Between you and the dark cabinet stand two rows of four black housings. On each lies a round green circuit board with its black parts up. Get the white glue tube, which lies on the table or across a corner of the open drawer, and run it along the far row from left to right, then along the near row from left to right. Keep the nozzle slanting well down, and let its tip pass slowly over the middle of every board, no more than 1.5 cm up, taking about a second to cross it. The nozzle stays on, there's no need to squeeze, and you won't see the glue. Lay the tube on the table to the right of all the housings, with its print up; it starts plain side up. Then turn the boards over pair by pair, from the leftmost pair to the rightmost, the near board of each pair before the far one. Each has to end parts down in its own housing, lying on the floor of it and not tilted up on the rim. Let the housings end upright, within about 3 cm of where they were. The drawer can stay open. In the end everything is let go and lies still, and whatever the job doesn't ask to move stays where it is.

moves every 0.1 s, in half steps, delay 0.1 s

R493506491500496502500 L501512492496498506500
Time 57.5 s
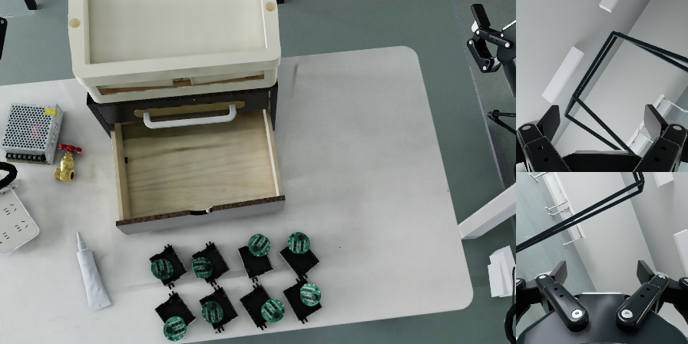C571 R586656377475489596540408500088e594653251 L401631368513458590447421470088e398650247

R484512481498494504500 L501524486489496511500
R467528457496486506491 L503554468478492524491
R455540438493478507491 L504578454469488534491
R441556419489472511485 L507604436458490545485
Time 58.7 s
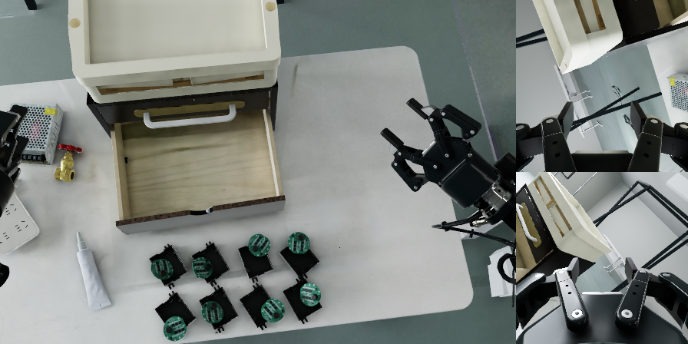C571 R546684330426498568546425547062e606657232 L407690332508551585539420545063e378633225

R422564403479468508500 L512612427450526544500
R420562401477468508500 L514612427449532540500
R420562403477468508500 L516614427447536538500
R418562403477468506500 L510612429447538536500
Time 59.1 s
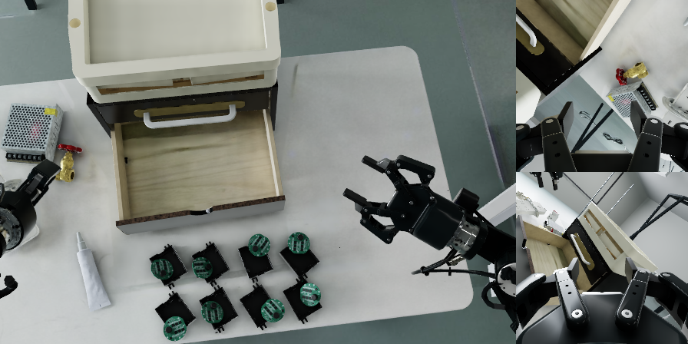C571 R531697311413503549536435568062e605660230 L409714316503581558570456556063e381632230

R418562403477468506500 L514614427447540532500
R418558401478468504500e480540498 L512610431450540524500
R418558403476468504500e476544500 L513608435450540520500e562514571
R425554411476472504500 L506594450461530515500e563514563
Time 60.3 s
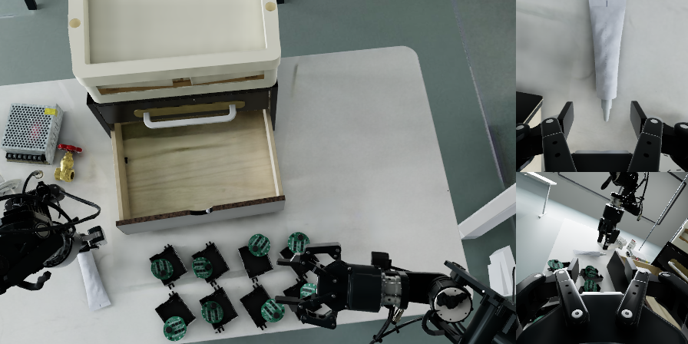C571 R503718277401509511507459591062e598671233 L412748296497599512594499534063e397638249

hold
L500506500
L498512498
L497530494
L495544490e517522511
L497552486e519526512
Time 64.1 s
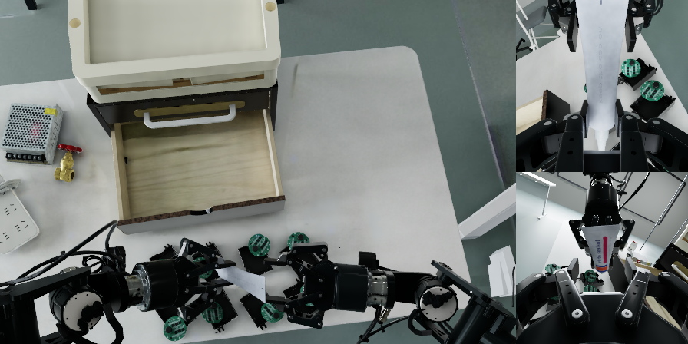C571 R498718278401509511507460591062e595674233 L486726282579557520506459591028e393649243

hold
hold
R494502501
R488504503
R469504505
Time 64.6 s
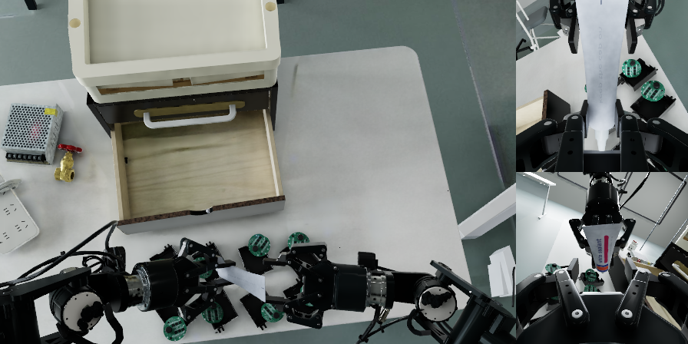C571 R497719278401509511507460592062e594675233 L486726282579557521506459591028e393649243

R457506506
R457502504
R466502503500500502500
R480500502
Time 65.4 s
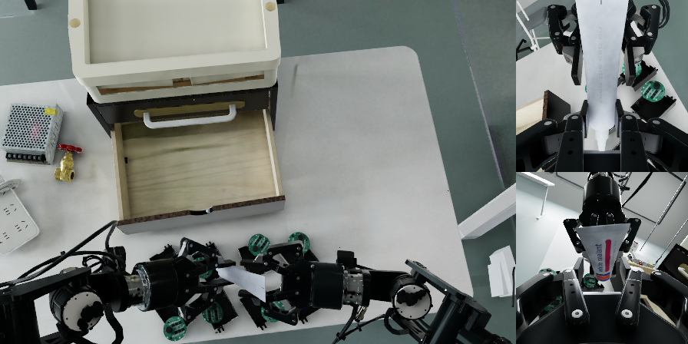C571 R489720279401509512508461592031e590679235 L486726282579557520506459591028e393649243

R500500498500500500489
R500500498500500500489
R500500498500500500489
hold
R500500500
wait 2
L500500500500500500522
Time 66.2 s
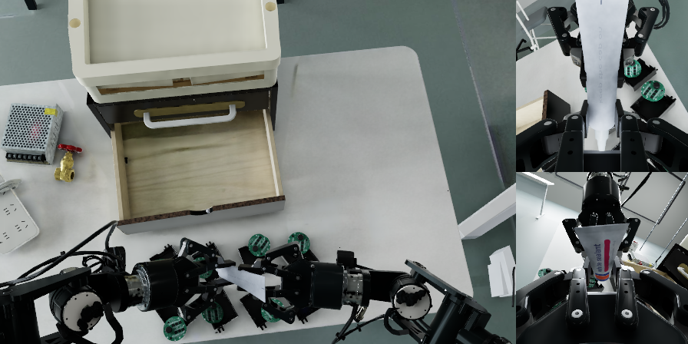C571 R488720279401509512508461592031e590679235 L486726282579557520506459591028e393649243

L502500500500500500522
L500500500500500500516
hold
hold
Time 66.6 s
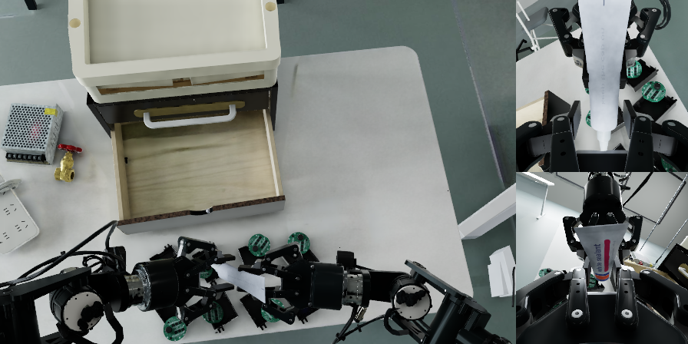C571 R488720279401509512507461592031e590679235 L486726282580557521506459591048e392649243

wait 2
L492496497
L486492497
L463476491
L441460485
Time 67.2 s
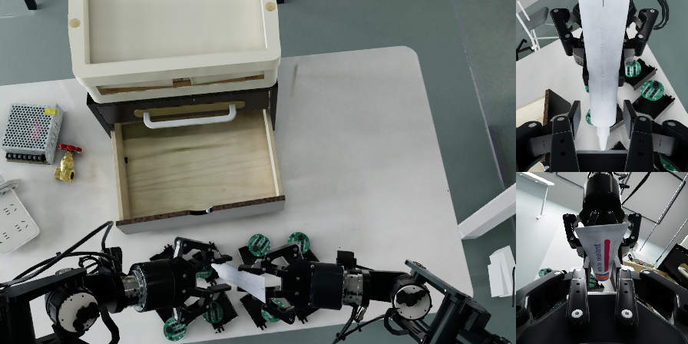C571 R488720279401509512507461592031e590679235 L483723281580557520506459591048e389646240

R494500501496500500490 L417468487494492503500
R490500503492500497490 L405478486485484507500
R461504515475504490490 L391498485477472508500
R434506525459508483490 L381512486471464510500
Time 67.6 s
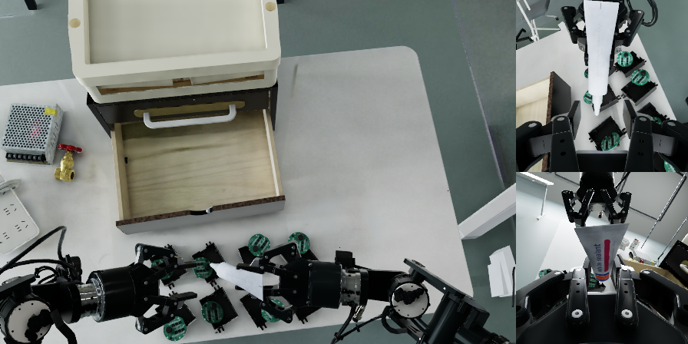C571 R486722281402514514509470595031e587679238 L466719278576561523497468595048e381638231

R393506533440514475490 L369524483467460509500
R368512543424522470490 L363524483467456509500
R356514544422530469490 L363526483469454507500
R352516544424534470490e348506568 L371524483471456508500
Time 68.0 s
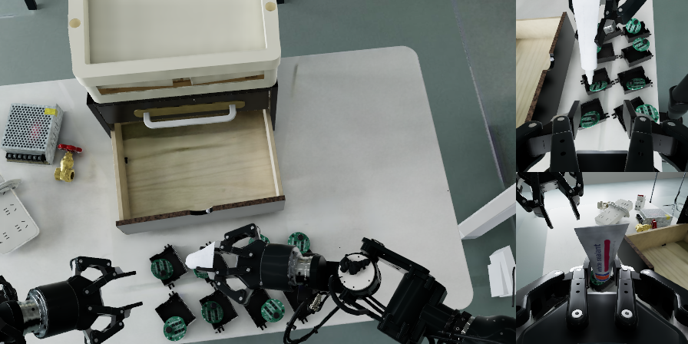C571 R465727291411542517525515596031e574679247 L440723275565571529469490595048e376632220

R379520526444526477490 L397520485479466506500
R410520515465518485490 L425512490486474505500
R455528506483510493490 L459508491492486501500
R478520498494502500490 L480506494496494502500
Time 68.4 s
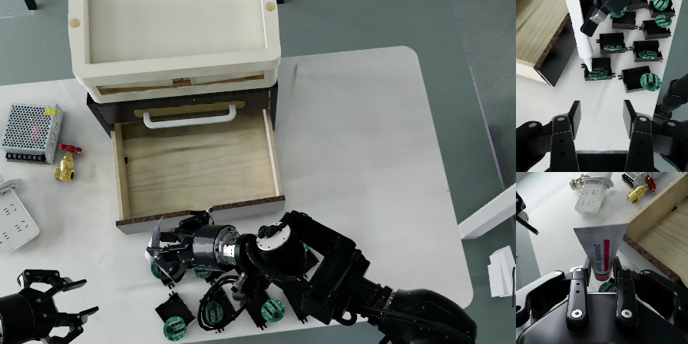C571 R448732296419557516543538582031e554679254 L424726273557576532452499588048e374629213

R494514498e495484516 L494504498
R498508500e502480518
R503500508
R507502507
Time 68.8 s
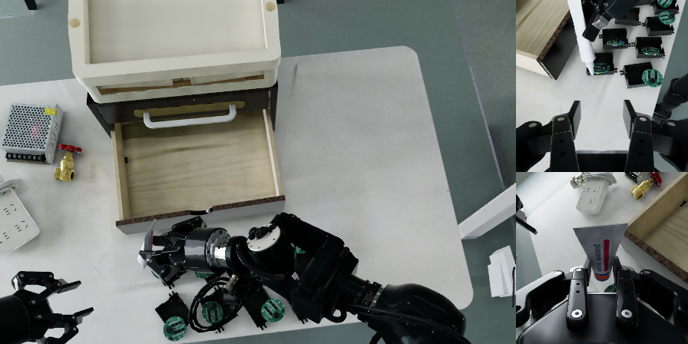C571 R447734296419557515542539582031e552678256 L423726272556576532451499587048e374629213

R504502502
hold
hold
hold
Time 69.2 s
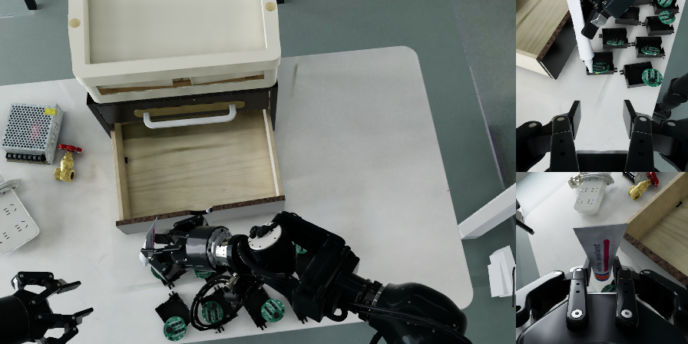C571 R447734296419557515543539582031e553678256 L423726272556577532451500587048e374629213

hold
R510500501496508500490
R518502499490516499490
R520506496492512499490
R520506496498506500490e522494504
R522508498e523490508
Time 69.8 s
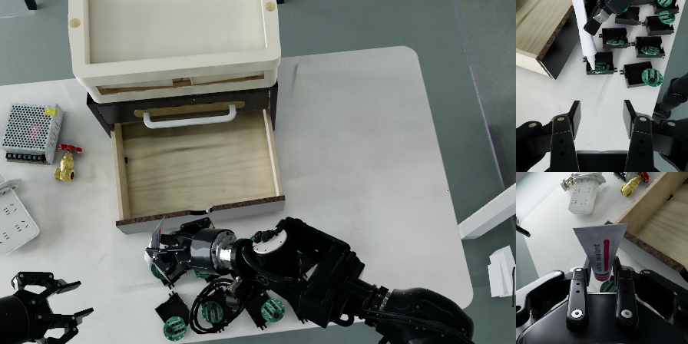C571 R450734295421558519549542576031e556679255 L423726272556577532451500587048e374629213

R526508502502502498490
R524508502500504500490
R522510498
R522510498498504500490
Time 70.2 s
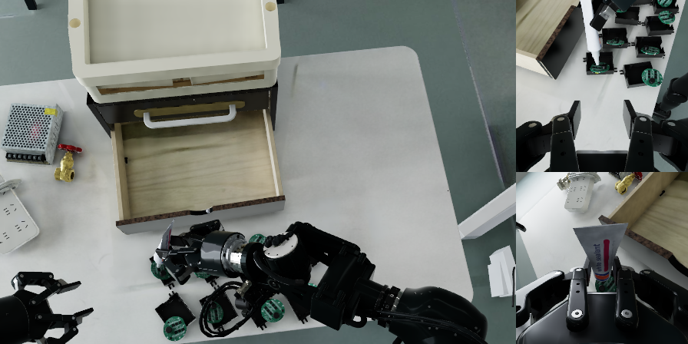C571 R455736296421558521550542576031e560678255 L423726272556577532451500587048e374629213

R522508496
R522504496e522492502
R524500498500504500490e524490502
R532496505
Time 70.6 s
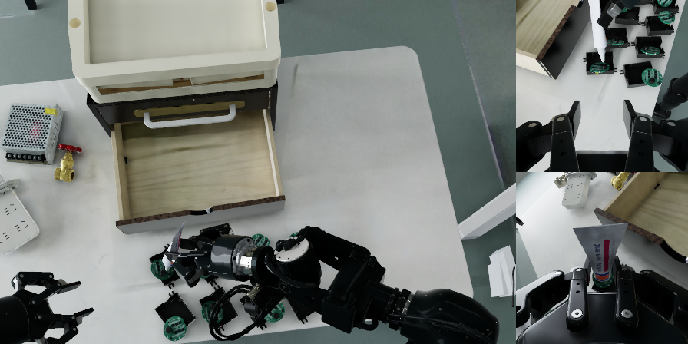C571 R459737295422558522552542574031e564678254 L423726272556577532451500587048e374629213

R538494503500506500490
R550490504500508500490
R554480504500508500490
R548488504500506498490
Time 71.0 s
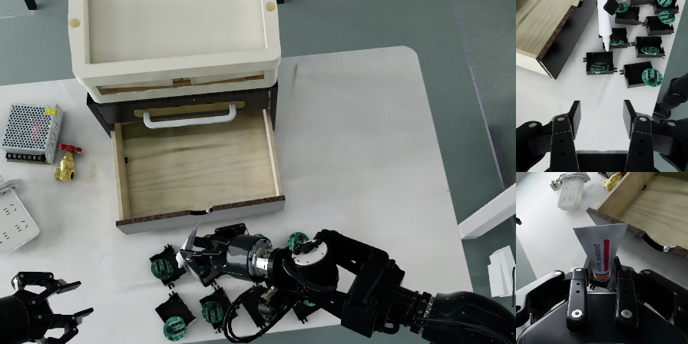C571 R467734295422558525555542572031e571677253 L423726272556577532451500587048e374629213

R538498501500504498490
R530508498500504500490
R526510500
R524514498500504500490
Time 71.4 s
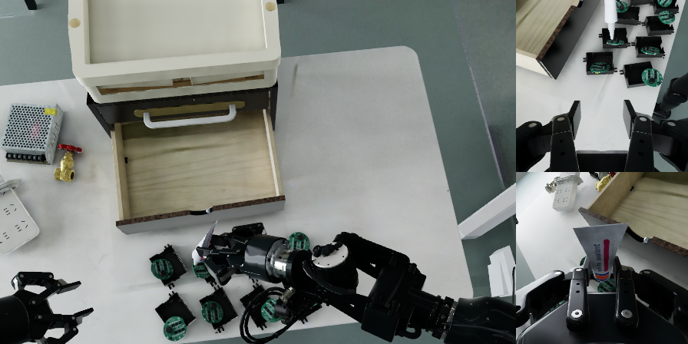C571 R474734296423558527557541571031e577676250 L423726272556577532451500587048e374629213

R522514496
R523512494498504500490
R522508496
R522504498
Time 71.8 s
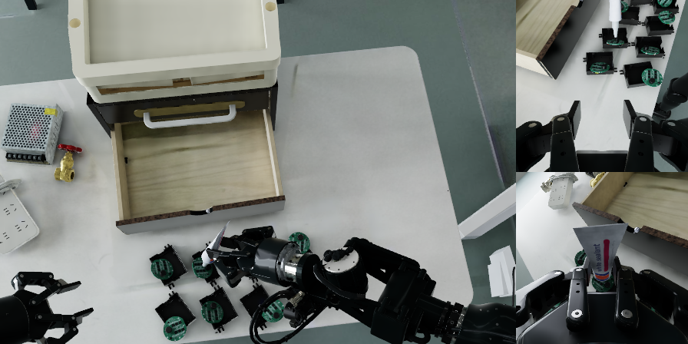C571 R478736295424558529558542570031e580676248 L423726272556577532451500587048e374629213

R524504500500504500490
R532500503
R540498505500506500490
R552496522500508500490
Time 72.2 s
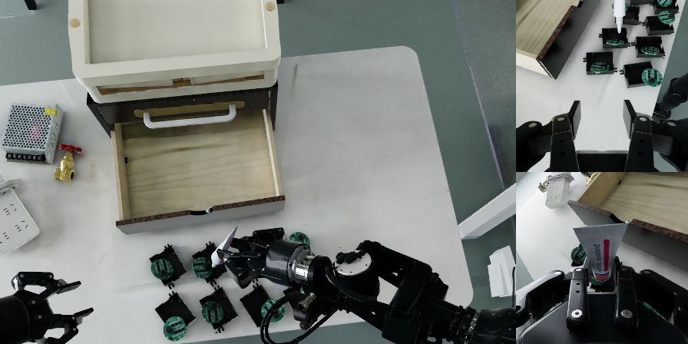C571 R484736295424558531560542568031e584674247 L423726272556577532451500587048e374629213

R560500531500508500490
R565500542502510498490
R563500539500510498490
R554496529500508500490
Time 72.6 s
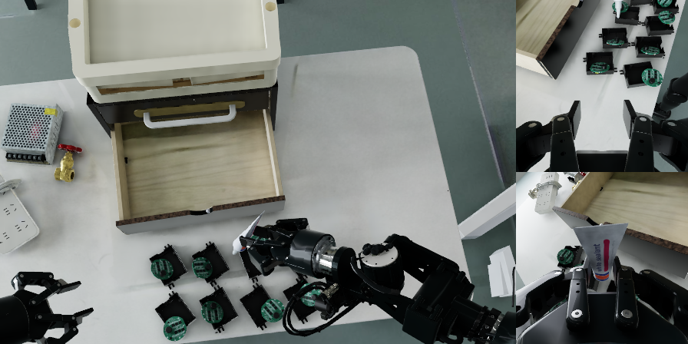C571 R495735302426558535563542565031e589671245 L423726272556577532451500587048e374629213

R547496518500506500490
R533498509500506500490
R526498504
R522498500500504500490
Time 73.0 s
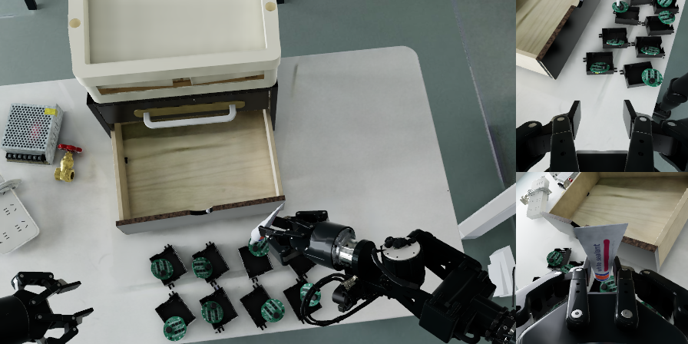C571 R502734304428558538566541563031e593669243 L423726272556577532451500587048e374629213

R524500500
R524504500
R522506500498504500490
R524504502
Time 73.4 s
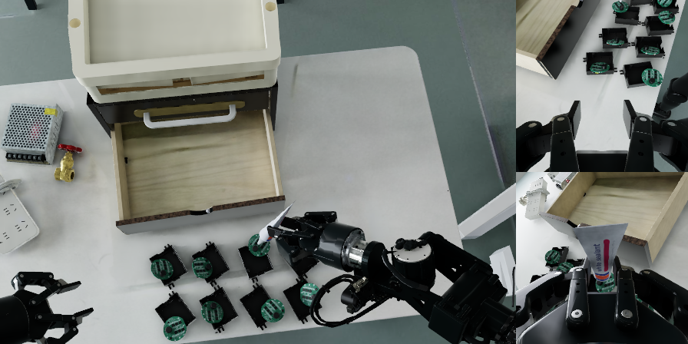C571 R506735305428558539567542561031e595668241 L423726272556577532451500587048e374629213

R522502500500504500490
R526498502
R528500500500504500490
R542500499500506498490
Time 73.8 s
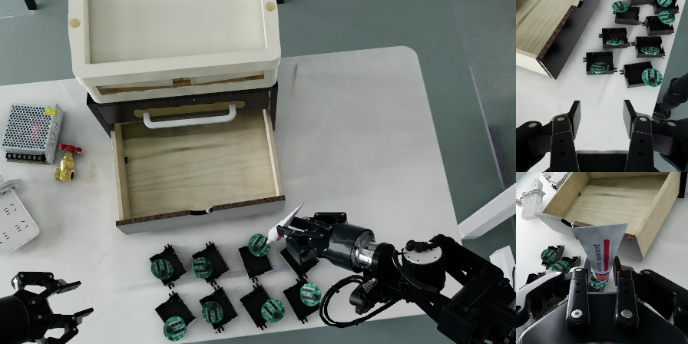C571 R511735305429558540568542560031e597666239 L423726272556577532451500587048e374629213

R553504494500508500490
R552504496500508500490
R547504496498506500490
R532498499
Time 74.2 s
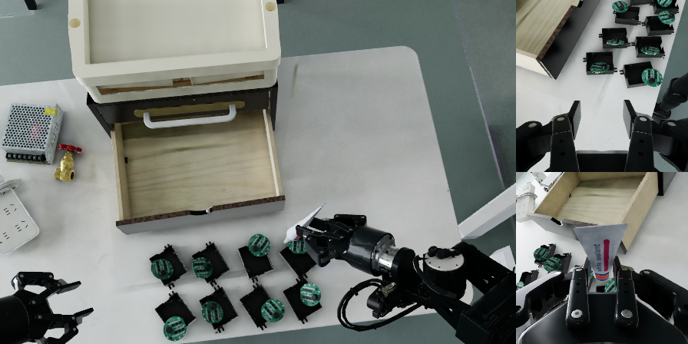C571 R520735304431558543571542557031e601664236 L423726272556577532451500587048e374629213

R526500500500504498490
R524500502
R522500500500504500490
R524500502
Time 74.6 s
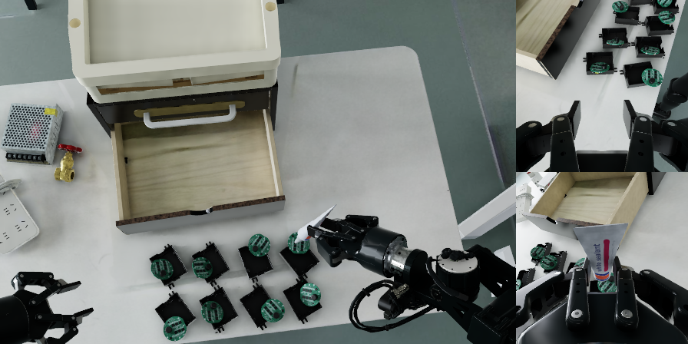C571 R525735304432558545572541555031e603662234 L423726272556577532451500587048e374629213

R524502500500504500490
R524502502
R522504500500504500490
R528500502
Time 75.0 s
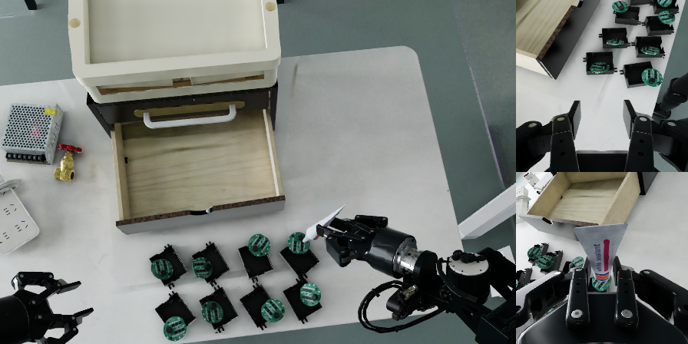C571 R529735305433558546573541554031e604661232 L423726272556577532451500587048e374629213

R532498501500504500490
R524498502
R510502499
hold
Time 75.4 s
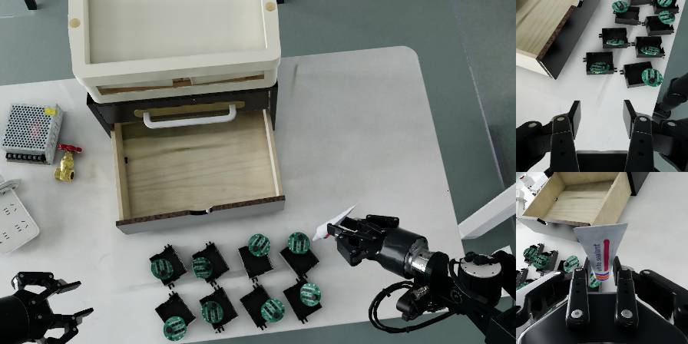C571 R533735305434558548574541553031e606659231 L423726272556577532451500587048e374629213

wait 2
R500486500
R500474500
R486460495
R473452488500496500490
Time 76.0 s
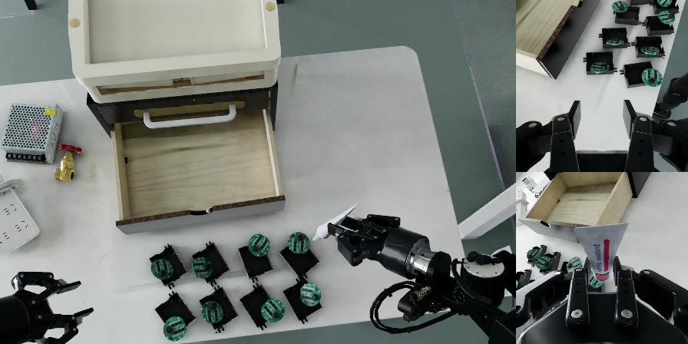C571 R532731304434558548575541552031e606658231 L423726272556577532451500587048e374629213

R438466471498490500490
R417488459498488498490
R386496442498484502490
R373496437500482502490
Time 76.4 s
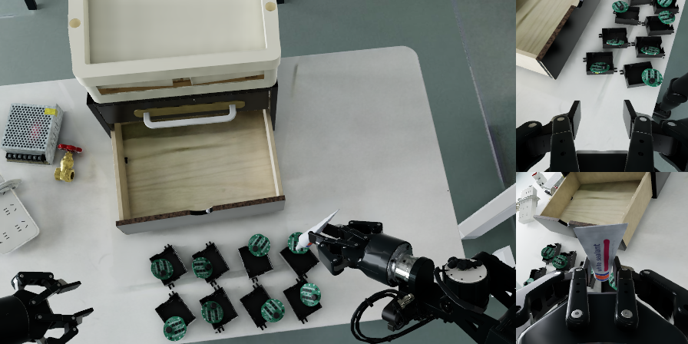C571 R518727297432560542571541557031e604659233 L423726272556577532451500587048e374629213

R365494435500482502490
R365494433498482504490
R363492430498480504490
R365492433500480504490
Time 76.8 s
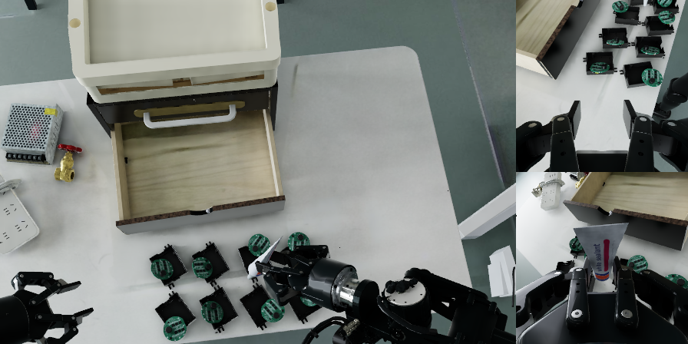C571 R493728284428561534565542564031e595669239 L423726272556577532451500587048e374629213

R361492432500482504490
R363498430500482504490
R371508435500482504490
R384520442500484504490
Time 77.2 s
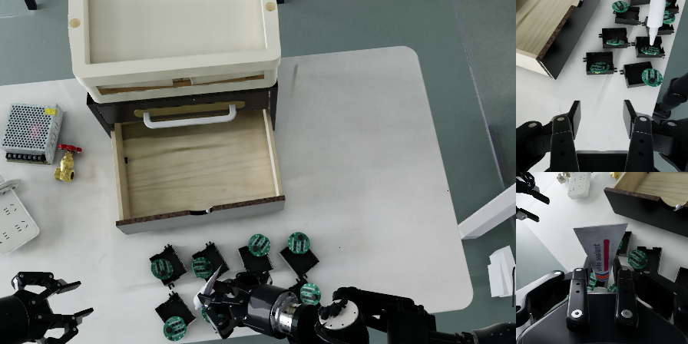C571 R468729271424560525557543571031e580679244 L423726272556577532451500587048e374629213

R415524457500488502490
R438524469500492502490
R467516485
R487506491
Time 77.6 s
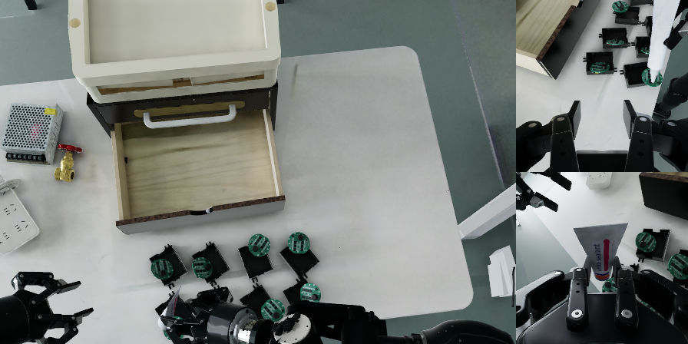C571 R456734265422559520552543574031e569684246 L423726272556577532451500587048e374629213

R496502498
hold
hold
R498498498
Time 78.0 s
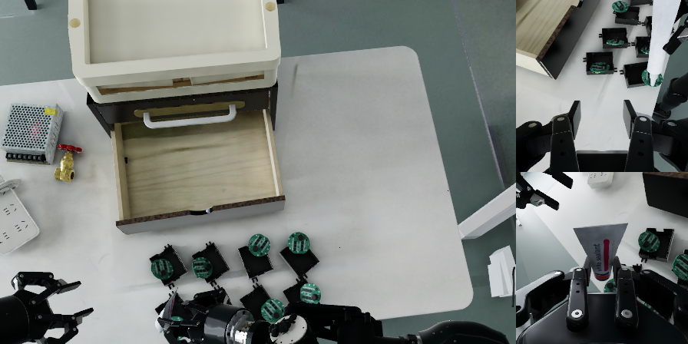C571 R456734265422559520552543574031e569685245 L423726272556577532451500587048e374629213

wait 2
R504500498
R512502499500502502490
R520502504
R524504504498504498490
R524502506
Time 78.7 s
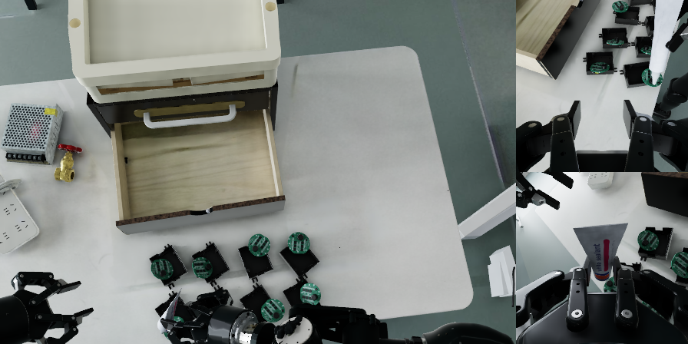C571 R458734265422559521553544573031e571684244 L423726272556577532451500587048e374629213

R524502506
R526504506500504500490
R526506506
R526506506
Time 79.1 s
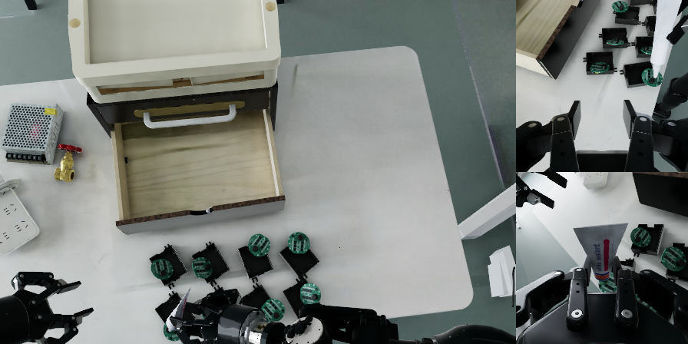C571 R462734266422559522554544572031e574683244 L423726272556577532451500587048e374629213

R526504506500504498490
R526502506
R524502506
R529502514500504500490
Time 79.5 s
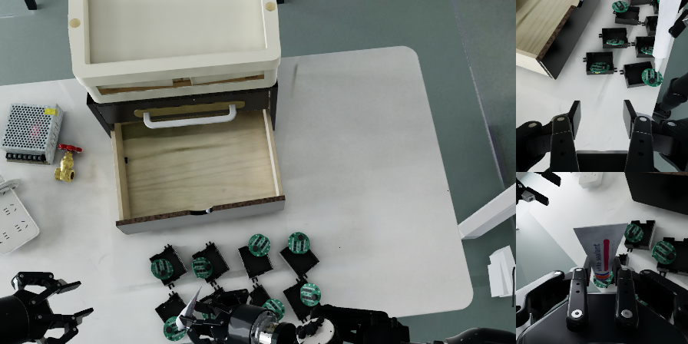C571 R467735266423559523555544571031e578682242 L423726272556577532451500587048e374629213

R532502521500506500490
R540498531500508500490
R541492538500506500490
R540496529500506498490
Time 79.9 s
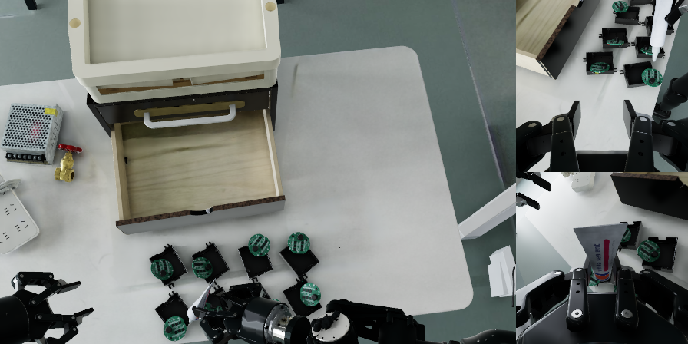C571 R473734271423558526557545569031e582680241 L423726272556577532451500587048e374629213

R537502517
R530506504500504498490
R528510502
R526512500500504500490
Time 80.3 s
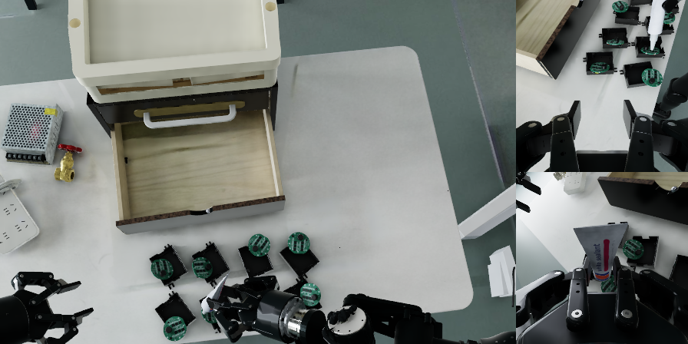C571 R478735273424559528559544568031e586678240 L423726272556577532451500587048e374629213

R526512500
R526510498500504498490
R526506500
R524504498500504500490
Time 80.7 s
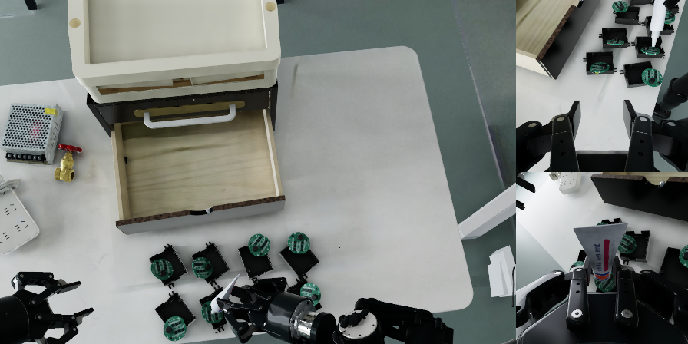C571 R483736273425559530561544567031e590677238 L423726272556577532451500587048e374629213

R526502500
R532500497500504500490
R540496499500506498490
R556498499500508498490
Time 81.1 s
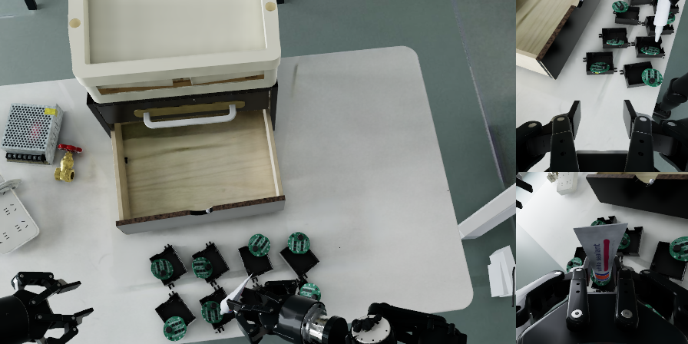C571 R488736272425559532562544565031e594674235 L423726272556577532451500587048e374629213

R570500500500510498490
R578502500498510498490
R576498502500510498490
R562498503500508498490
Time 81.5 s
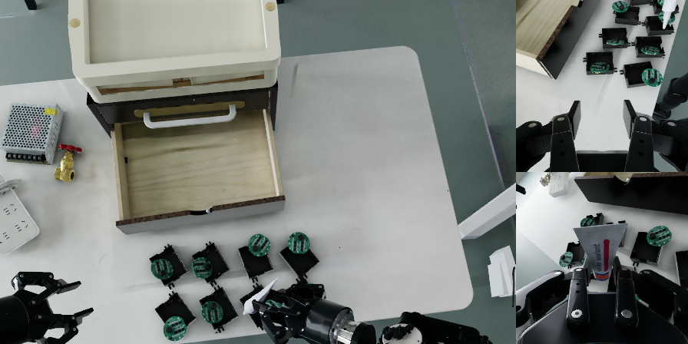C571 R501735272427558536566544561031e601668230 L423726272556577532451500587048e374629213

R548502500500506498490
R536502503
R530502502500504498490
R528500504
